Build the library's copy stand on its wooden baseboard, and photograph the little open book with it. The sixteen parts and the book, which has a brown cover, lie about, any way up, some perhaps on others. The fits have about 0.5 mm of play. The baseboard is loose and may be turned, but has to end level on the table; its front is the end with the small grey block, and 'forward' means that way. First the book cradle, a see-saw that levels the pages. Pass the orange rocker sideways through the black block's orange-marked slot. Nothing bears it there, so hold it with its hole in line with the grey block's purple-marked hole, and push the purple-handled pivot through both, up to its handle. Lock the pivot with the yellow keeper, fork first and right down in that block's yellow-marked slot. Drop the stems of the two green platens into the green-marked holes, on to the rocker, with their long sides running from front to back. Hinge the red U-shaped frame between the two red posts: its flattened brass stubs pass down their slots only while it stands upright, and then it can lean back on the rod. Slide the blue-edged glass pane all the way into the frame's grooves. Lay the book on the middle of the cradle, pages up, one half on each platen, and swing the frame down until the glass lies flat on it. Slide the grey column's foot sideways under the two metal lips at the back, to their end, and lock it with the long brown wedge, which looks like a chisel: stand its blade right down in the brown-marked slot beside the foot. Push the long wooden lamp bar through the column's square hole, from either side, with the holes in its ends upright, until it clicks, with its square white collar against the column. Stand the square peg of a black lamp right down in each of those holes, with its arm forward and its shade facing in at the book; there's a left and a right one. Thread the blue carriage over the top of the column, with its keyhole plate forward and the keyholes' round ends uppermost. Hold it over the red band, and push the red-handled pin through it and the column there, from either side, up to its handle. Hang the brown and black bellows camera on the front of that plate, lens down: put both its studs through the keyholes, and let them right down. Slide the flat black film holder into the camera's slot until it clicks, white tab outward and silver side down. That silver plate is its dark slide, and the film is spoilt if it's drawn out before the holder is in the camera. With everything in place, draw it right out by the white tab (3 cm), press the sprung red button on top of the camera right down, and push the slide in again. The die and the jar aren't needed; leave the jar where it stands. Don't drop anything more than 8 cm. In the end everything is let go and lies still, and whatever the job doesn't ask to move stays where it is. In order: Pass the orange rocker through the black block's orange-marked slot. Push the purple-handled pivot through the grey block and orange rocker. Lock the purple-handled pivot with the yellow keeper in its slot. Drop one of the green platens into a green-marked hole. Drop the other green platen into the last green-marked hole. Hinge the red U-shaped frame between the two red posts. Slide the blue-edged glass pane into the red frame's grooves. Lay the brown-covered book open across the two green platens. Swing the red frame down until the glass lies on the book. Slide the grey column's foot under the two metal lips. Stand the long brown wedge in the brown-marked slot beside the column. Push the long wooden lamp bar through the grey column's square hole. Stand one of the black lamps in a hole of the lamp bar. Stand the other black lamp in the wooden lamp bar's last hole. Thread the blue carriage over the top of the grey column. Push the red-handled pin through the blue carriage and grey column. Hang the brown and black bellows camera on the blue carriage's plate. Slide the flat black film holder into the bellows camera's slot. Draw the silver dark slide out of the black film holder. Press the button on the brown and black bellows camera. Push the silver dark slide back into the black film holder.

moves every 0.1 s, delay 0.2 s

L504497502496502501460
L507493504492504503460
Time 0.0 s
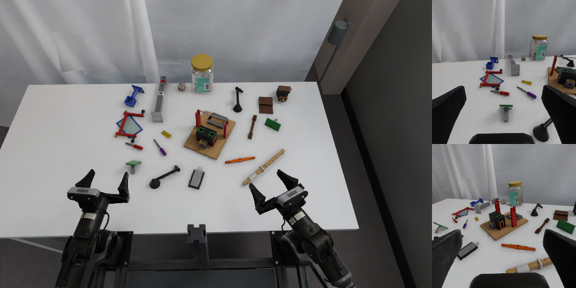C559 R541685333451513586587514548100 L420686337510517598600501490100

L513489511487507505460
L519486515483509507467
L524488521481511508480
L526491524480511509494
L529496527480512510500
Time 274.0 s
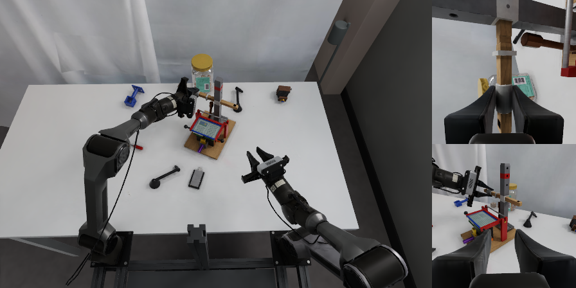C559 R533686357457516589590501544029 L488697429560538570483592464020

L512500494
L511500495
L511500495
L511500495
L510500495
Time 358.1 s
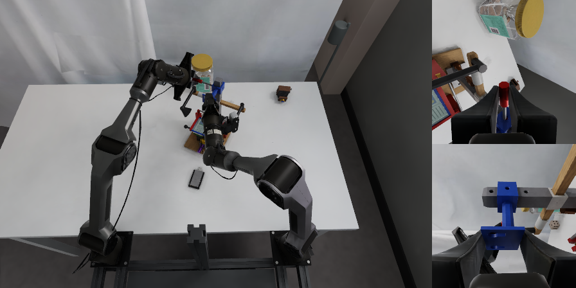C559 R500677404492499600500600501042 L487679424551570551531430565012

L500498502
L500498502
L500498502
L500497502
L500497501
L500498501
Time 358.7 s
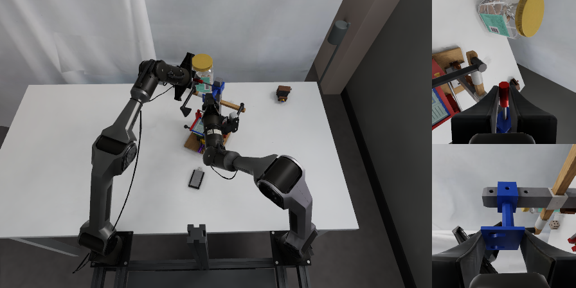C559 R500677404492499600500600501042 L487679424551570551531430564012

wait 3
L500499500
L500499500500499500490
L502499499
L504499498
L506500497
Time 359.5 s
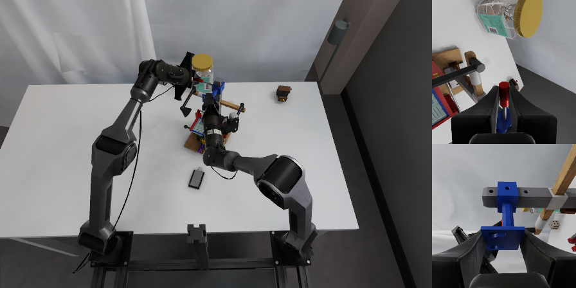C559 R500677404492499600500600501042 L487678425551569552530430564012

L507500496
L507501497
L506501497
L506501497
L506501497
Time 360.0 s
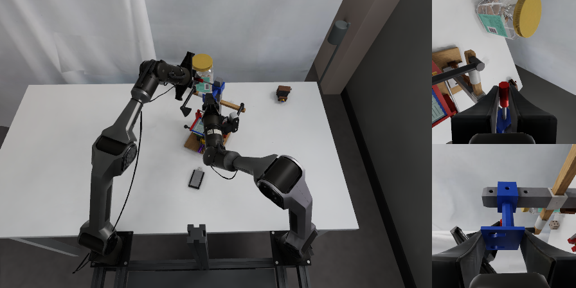C559 R500677404492500600500600500042 L488678425550569553529429564012

L506501497
L506501497
L505501497
L505501497
L504501497
L504501497
L504501497
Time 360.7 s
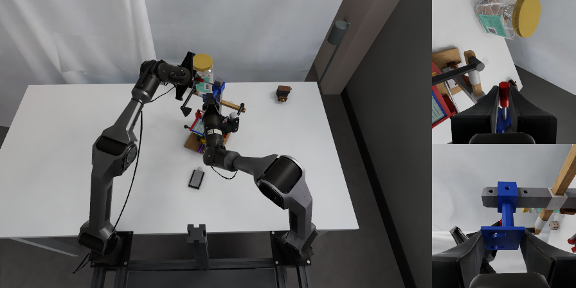C559 R500677404493500600500600500042 L488678425550569553530429564012

L504501497
L503501498
L503501498
L503501498
L503501498
L503501498
L503501498
L503500498
R501496500 L501502500
R501493501 L500503502500502500490
R502490501 L499504503
R502491501500500501490 L499504503
R501494501 L499504503
R501497501 L499503503
R501500501501501500490 L499504503
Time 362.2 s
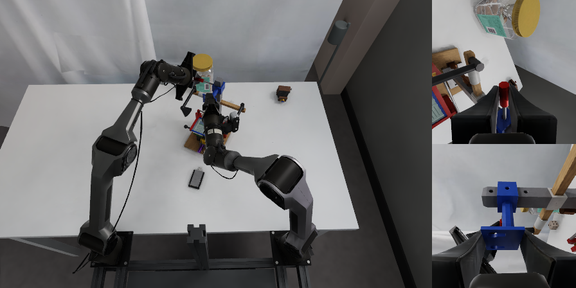C559 R500677404492500600500600500042 L488678425550569553530429563012

R501500501 L499504503
L499504502
L498504502
L498503502
L498503502
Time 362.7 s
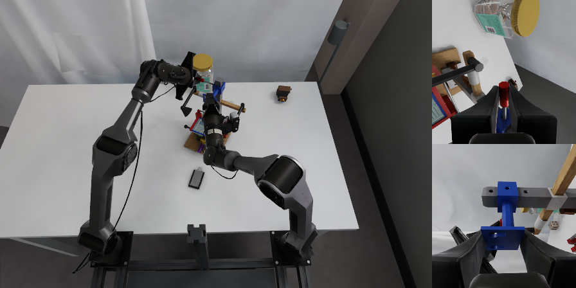C559 R500677404493500600500600500042 L488678425551568553531429563012

L498502501
L498501500
R503500500 L493499503
R503500500 L489498505
L489499505
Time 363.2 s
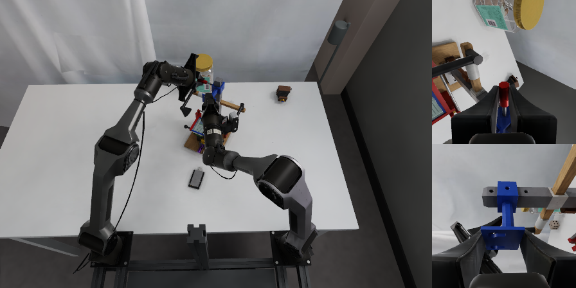C559 R500676404493500600500600500042 L491679424553568551531429564012

L490499505
L492499504
L493499503
L495499502
L496499502
L498499501
hold
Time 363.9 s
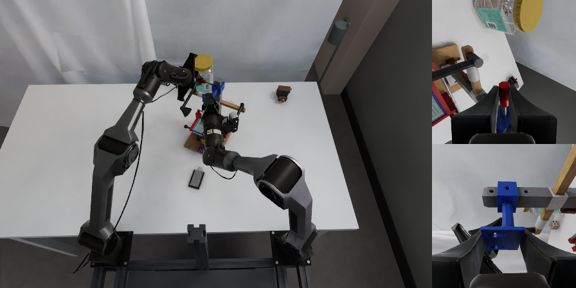C559 R500676404493500600500600500042 L490679424552568551531429564012

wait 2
L499500501
L497499502
L501500501
L504500499
L508500497
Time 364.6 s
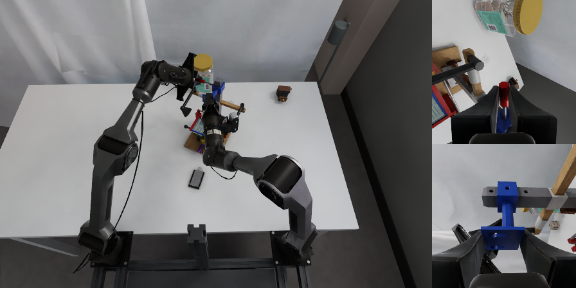C559 R500677404493499600500600501042 L489679425551569552531429564012

L508500497501500500490
L509499496
L511497497
L510494498
L510493497501501497490
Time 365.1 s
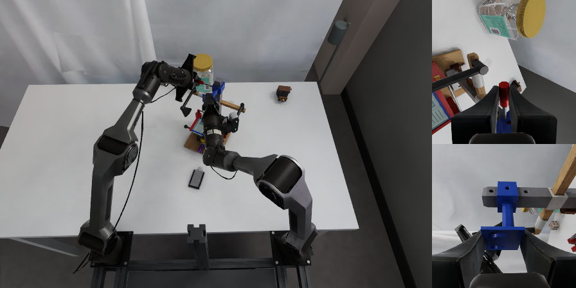C559 R500677404493499600500600501042 L488681425549570552533430564012

L510493498501501497490
L510493498501501497490
L510493498501501497490
L509494498501501497490
L509495498
L508496498
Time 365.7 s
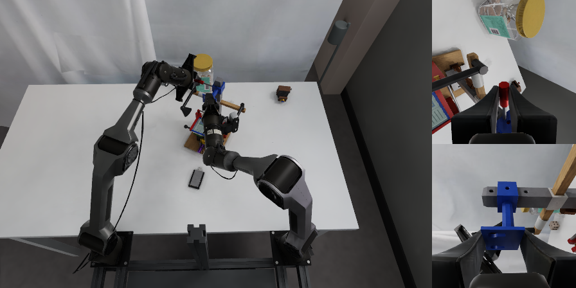C559 R500677404493499600500600501042 L488680425549570552532430564012

L507496498
L507497497
L506498497
L505498498
R498501500 L505499498
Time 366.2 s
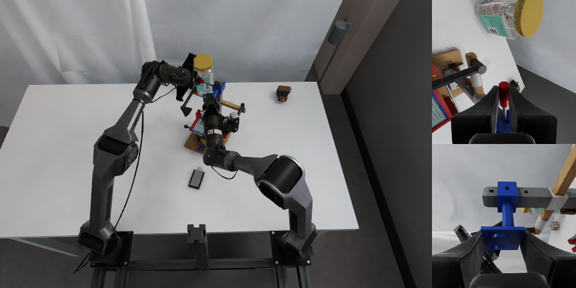C559 R500676404493499600500600501042 L489680425549569553532429563012

R498501500 L504499498
R498501500 L504499498
R498501500 L504499498
R498501500 L503499498
L503500498
L503500498
L503500498
R500500500 L500500500500501499490
R501499500499501501490 L497500501500503499490
L496501502500503499490
L496501502
L494504502
L490505503
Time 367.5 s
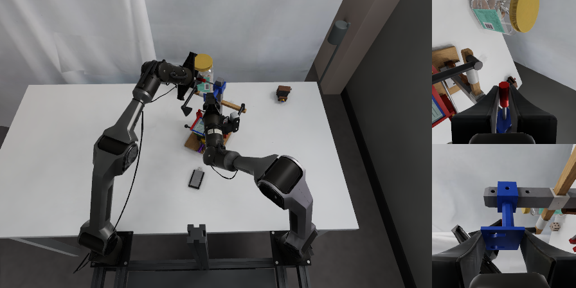C559 R501676404494499600500600501042 L490678425553567552531428562012

L490506503
L490505503
L490506503
L491505503
L491505503
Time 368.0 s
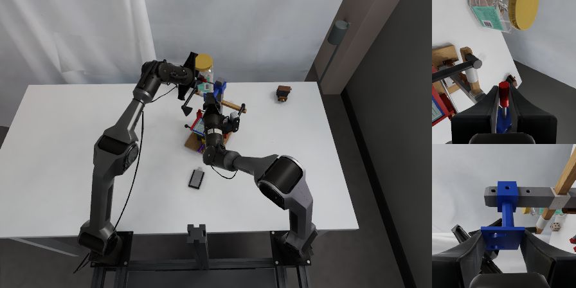C559 R501676404494499600500600501042 L491678425554567552531427561012

L491504502
L492504502
L493504502
L494503502
L495503503
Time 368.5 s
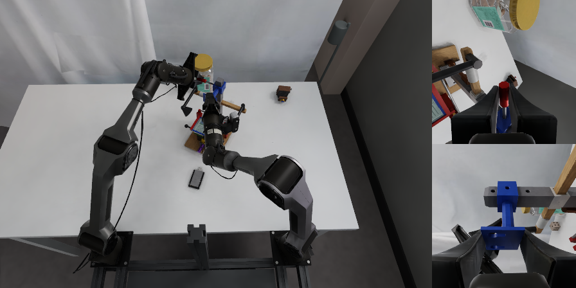C559 R500676404494500600500600500042 L491678425554567551532428562012

L496503502
L497502501
L497502501
L498502501
L498502501
L498502501
L498502501
L498501501
L499501501
L499501500
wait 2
L500501501
L500500501
L503499499
L506498498
L508497497501501500490
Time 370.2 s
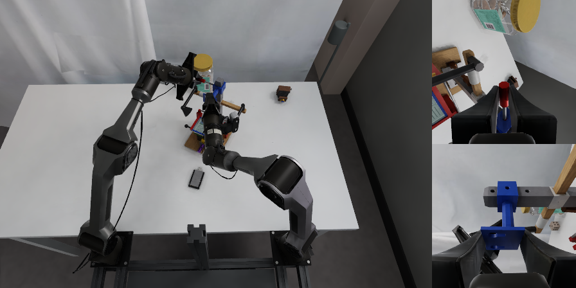C559 R500676404494500600500600500042 L489679425553568551532428562012

L509497497
L510498497
L510498496
L510498496
L510498497
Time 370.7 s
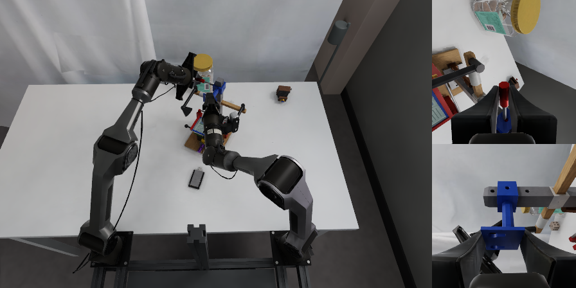C559 R500676404494500600500600500042 L489679425552568551533428562012

L510497497
L510496497
L510496497
L510496497
L509497497
L508497497
L507497497
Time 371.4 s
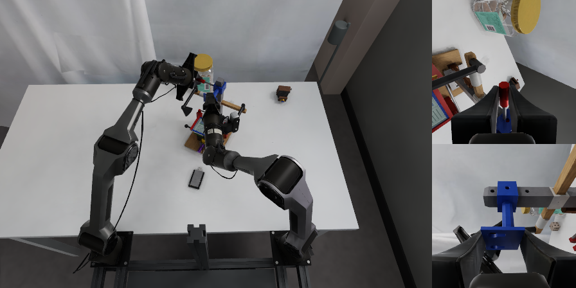C559 R501676404494500600499600500042 L489679425552568552534428561012

L506497497
L506498497
L506498497
L505498497
L504498497
L504498498
L502498499
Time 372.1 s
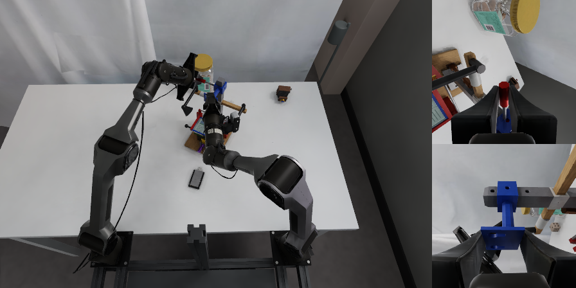C559 R501676404495500600499600500042 L490679425552568552533428561012

L499497501499502499490
L497497503
L497497503
L497497502
L497497502
L496497502
L496497502
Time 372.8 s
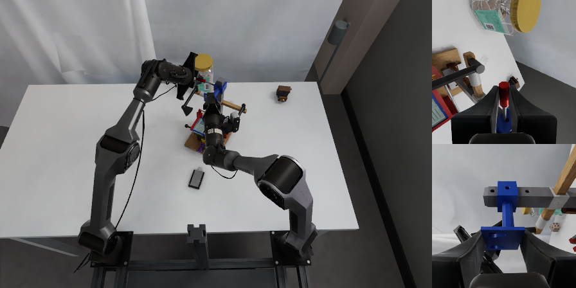C559 R501676404495500600499600500042 L490679426553568551534429561012

L496498502
L497498501
L496499501
L493500504
L493500504
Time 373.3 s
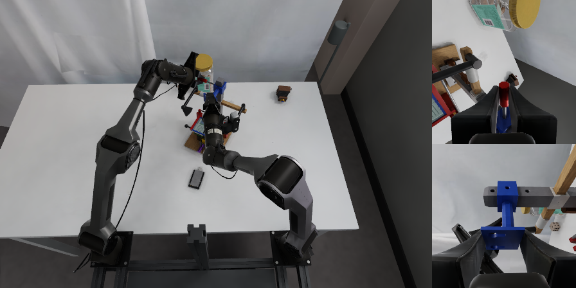C559 R501676404494500600499600500042 L491678425555568549533428562012

L493500503
L493500503
L494500503
L494500503
L495500502
L496500501
L497500501
L497500501
L498500501
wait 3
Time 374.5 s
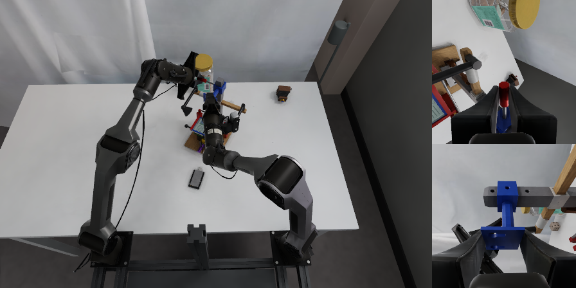C559 R501676404494500600499600500042 L491678425554568549533428561012

L498497501501499500490
L496493501502498499490
L500494500
L504494499
L507494498
L507495498
L508498497501500499490
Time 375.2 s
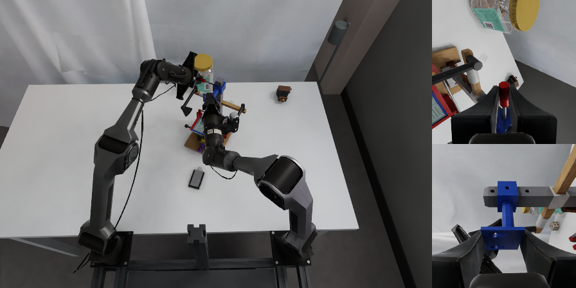C559 R500676404494500600500600500042 L490678425553568551533428561012

L510500497500501499490
L510500497
L509499497
L509499497
L509500497
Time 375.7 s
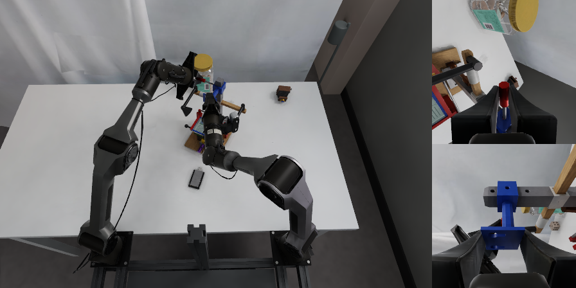C559 R500676404494500600500600500042 L490678425553568551533428561012

L509500498
L509499497
L509500498
L508499498
L506499498
L503499499
L503499499
L503499499
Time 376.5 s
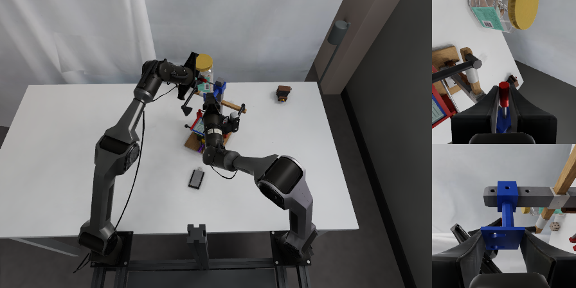C559 R501676404494500600500600500042 L491678425553568551533428561012

L502499498
L502499499
L502499499
L502499499
L502499499
L502499499
L501499499
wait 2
R501500500501500500515 L502499498
R501500500501500500515 L503499498500499500490
R500500500500500500512 L505498496
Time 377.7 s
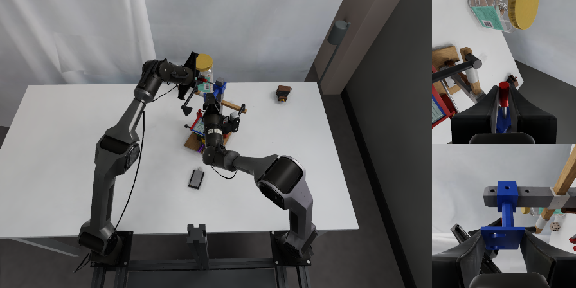C559 R501676404494500600499600500042 L491678425553568551533428561012

L507496495
L507496495
L503495497
L500496499
L502496498501500499490
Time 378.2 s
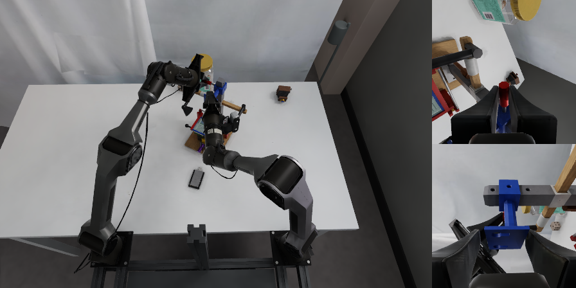C559 R501676404494500600499600500055 L495679423554568550533429562012

L503496496
L505497495
L507498495
L509500494
L509500494
